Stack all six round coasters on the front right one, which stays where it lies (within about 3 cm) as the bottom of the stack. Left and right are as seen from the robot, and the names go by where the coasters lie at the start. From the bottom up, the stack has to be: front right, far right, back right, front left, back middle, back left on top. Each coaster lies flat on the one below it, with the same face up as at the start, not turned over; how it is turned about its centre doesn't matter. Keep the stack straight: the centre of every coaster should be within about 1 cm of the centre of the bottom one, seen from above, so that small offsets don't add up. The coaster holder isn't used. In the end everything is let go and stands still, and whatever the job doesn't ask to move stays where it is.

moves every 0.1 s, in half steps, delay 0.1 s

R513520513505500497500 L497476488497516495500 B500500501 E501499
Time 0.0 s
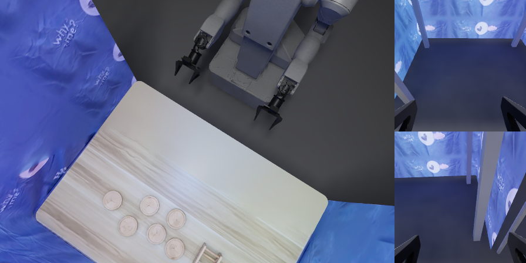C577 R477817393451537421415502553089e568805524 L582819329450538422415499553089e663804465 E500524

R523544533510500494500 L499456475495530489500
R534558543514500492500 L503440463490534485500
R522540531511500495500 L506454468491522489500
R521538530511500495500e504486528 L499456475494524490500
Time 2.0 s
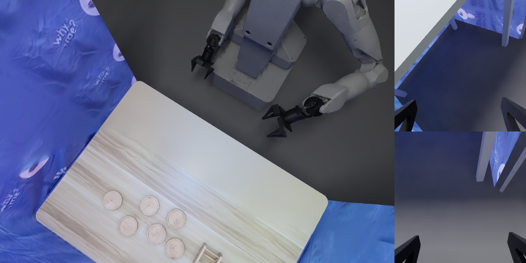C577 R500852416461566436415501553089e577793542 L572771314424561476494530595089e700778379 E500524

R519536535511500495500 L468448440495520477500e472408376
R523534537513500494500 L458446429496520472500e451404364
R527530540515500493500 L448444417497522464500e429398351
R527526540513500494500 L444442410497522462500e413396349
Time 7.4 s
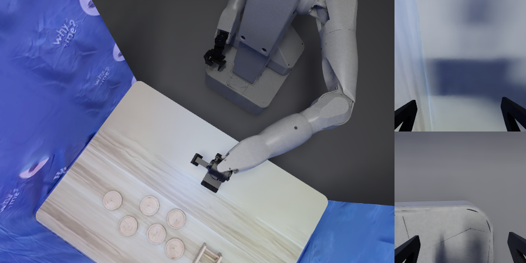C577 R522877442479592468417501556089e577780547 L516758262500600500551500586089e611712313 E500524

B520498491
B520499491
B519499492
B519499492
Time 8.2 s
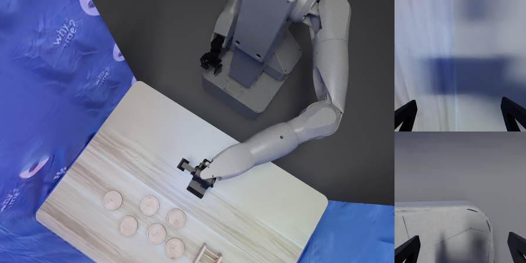C577 R516877436478592469420501559089e575780539 L503758257500600500554500584089e600712304 E500524

B520498492
B520498492
B520499491
B520499491
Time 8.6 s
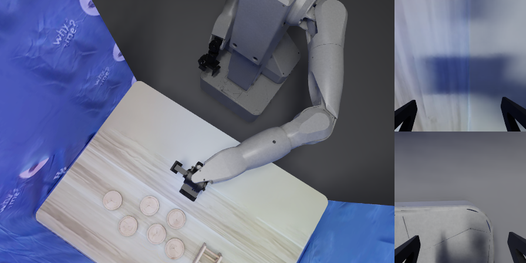C577 R513877434478592469421501561089e574780535 L496758255500600500556500583089e594712300 E500524

B520499491
B520498491
B519498492
B519498492
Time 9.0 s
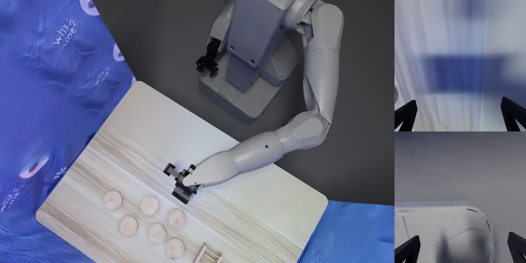C577 R510877431477592470422501562089e572780532 L489758252500600500558500582089e588712295 E500524

B519498491
B520499491
B520499491
B520499491
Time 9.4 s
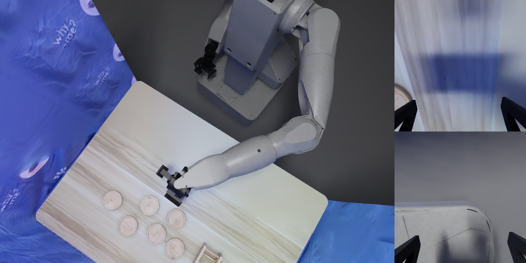C577 R506877428476592470423501564089e571780528 L483758250500600500559500581089e583712291 E500524

B520498492
B520498492
B520498491
B520498491
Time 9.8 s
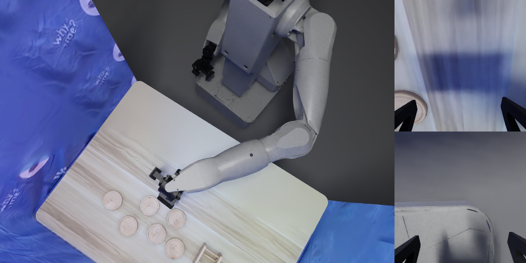C577 R503877426476592471424501565089e569780524 L476758248500600500560500580089e577712287 E500524

B520499491
B520499491
B520499491
B520498491
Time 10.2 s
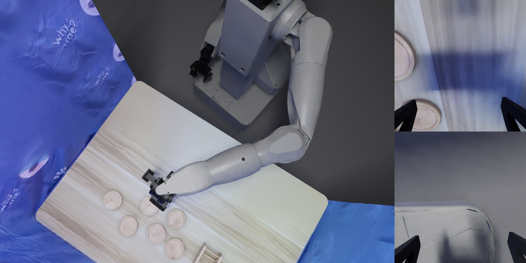C577 R500877423475592471425501567089e568780520 L469758246500600500562500578089e571712283 E500524

B520498492
B519498492
B519498492
B519499491
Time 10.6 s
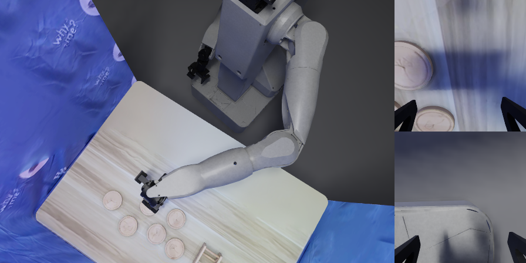C577 R496877421475592472427501568089e566780516 L463758244500600500563500577089e565712280 E500524

B520499491
B520499491
B520499491
B520498491
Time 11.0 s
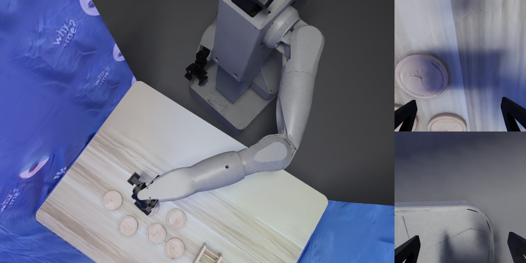C577 R493877418474592472428501569089e565780513 L456758242500600500565500576089e559712276 E500524

B520498491
B520498491
B520498492
B520499492
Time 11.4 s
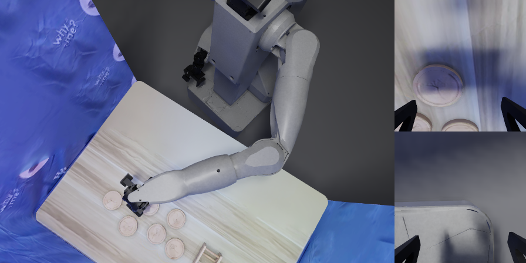C577 R489877416474592473429501571089e563780509 L449758241500600500566500575089e552712272 E500524

B520499492
B520499491
B520499491
B520498491
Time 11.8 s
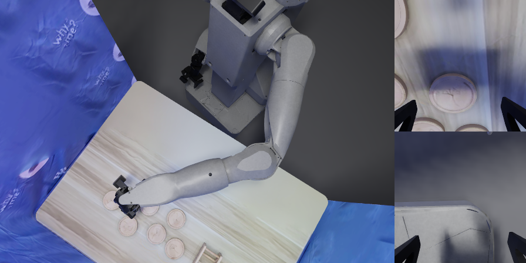C577 R486877414473592473431501572089e561780505 L442758239500600500568500574089e546712269 E500524

B520498491
B520498491
B520499491
B520499492
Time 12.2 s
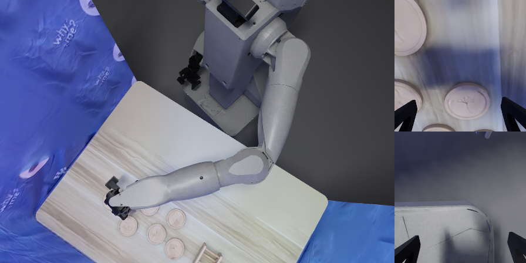C577 R482877412473592474432501573089e559780502 L435758238500600500569500572089e540712266 E500524

B520499492
B520499492
B520498491
B520498491
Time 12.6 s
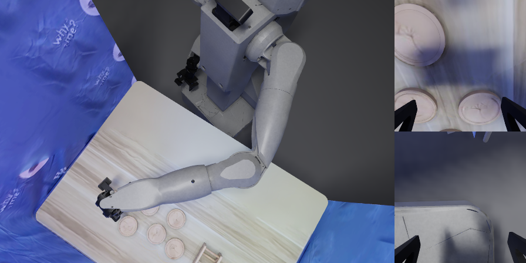C577 R478877409472592474433501574089e557780498 L429758236500600500570500571089e533712262 E500524

B520498491
B519499491
B519499491
B519499491
